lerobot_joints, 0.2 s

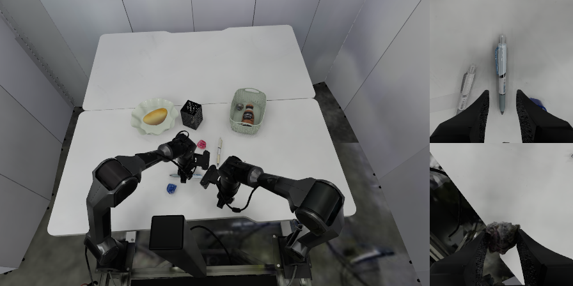R joints 50 93 -55 1 58 -11, 172 -91 106, -1 1 -100, 87 -48 -1, 36. L joints -43 116 -79 6 58 49, 293 68 53, 2 9 -100, -100 8 -1, 33. Camera -124 -49 963, 52 0 -86, -2 -100 -1
{"right_j1.pos": 50.5, "right_j2.pos": 92.7, "right_j3.pos": -55.3, "right_j4.pos": 0.8, "right_j5.pos": 58.0, "right_j6.pos": -11.0, "right_grip.pos": 37, "left_j1.pos": -43.1, "left_j2.pos": 115.8, "left_j3.pos": -78.6, "left_j4.pos": 6.5, "left_j5.pos": 58.4, "left_j6.pos": 48.9, "left_grip.pos": 34}

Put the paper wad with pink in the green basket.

{"right_j1.pos": 44.8, "right_j2.pos": 88.5, "right_j3.pos": -52.9, "right_j4.pos": 0.2, "right_j5.pos": 59.1, "right_j6.pos": -17.0, "right_grip.pos": 0, "left_j1.pos": -43.1, "left_j2.pos": 115.8, "left_j3.pos": -78.6, "left_j4.pos": 6.5, "left_j5.pos": 58.4, "left_j6.pos": 48.9, "left_grip.pos": 32}
